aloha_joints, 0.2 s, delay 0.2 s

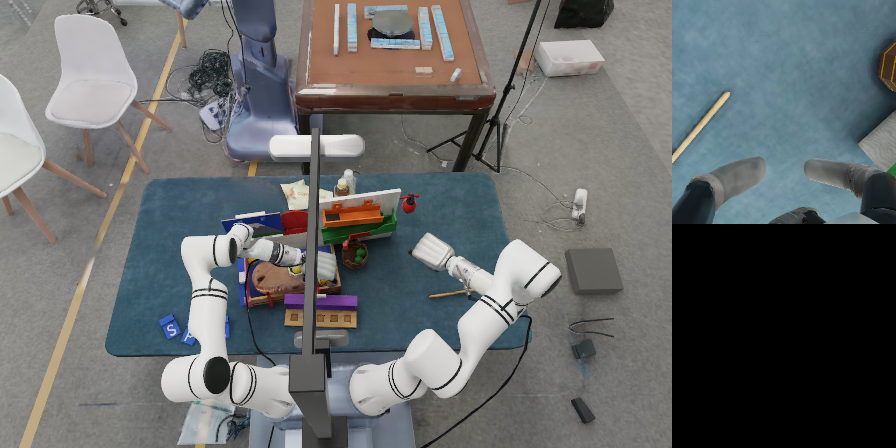R joints 51 -49 -28 -96 -94 74 -13, 366 -306 204, 16 4 -99, 64 76 13, 26, tips 2 97 122, -13 120 150, -15 79 83, -30 81 74, -49 81 77. L joints -92 -86 29 -60 112 65 -29, 337 13 130, -34 5 -94, -4 -100 -4, 46, tips 6 88 128, 26 128 147, 27 71 84, 38 80 72, 51 86 60. Camera -151 -24 1290, 52 -2 -85, -4 -100 0
[-1.604, -1.504, 0.500, -1.052, 1.956, 1.133, -0.503, 0.45, 0.006, 0.088, 0.128, 0.026, 0.128, 0.147, 0.027, 0.071, 0.084, 0.038, 0.080, 0.072, 0.051, 0.086, 0.060, 0.897, -0.860, -0.492, -1.679, -1.639, 1.292, -0.233, 0.25, 0.002, 0.097, 0.122, -0.013, 0.120, 0.150, -0.015, 0.079, 0.083, -0.030, 0.081, 0.074, -0.049, 0.081, 0.077]

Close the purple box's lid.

[-1.588, -1.578, 0.514, -0.935, 1.986, 1.178, -0.561, 0.52, 0.006, 0.088, 0.128, 0.026, 0.128, 0.147, 0.027, 0.071, 0.084, 0.038, 0.080, 0.072, 0.051, 0.086, 0.060, 0.897, -0.860, -0.492, -1.679, -1.639, 1.292, -0.233, 0.25, 0.002, 0.097, 0.122, -0.013, 0.120, 0.150, -0.015, 0.079, 0.083, -0.030, 0.081, 0.074, -0.049, 0.081, 0.077]
